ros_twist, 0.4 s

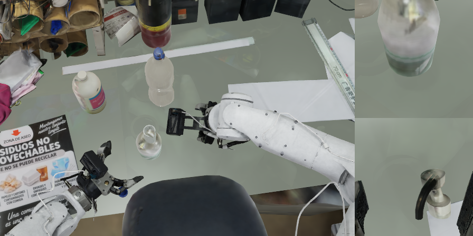R 507 -123 87, 33 23 -92, 93 -24 28, 80. L 438 92 78, 57 -82 -7, -82 -57 -1, 117. Camera 60 10 1230, 38 -6 -92, -14 -99 0

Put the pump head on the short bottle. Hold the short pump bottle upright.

right_twist: {linear: {x: 0.029, y: -0.036, z: -0.025}, angular: {x: -0.42, y: 0.14, z: 0.11}}
right_gripper: {position: 0.074}
left_twist: {linear: {x: 0.000, y: 0.000, z: 0.000}, angular: {x: 0.00, y: 0.00, z: 0.00}}
left_gripper: {position: 0.118}
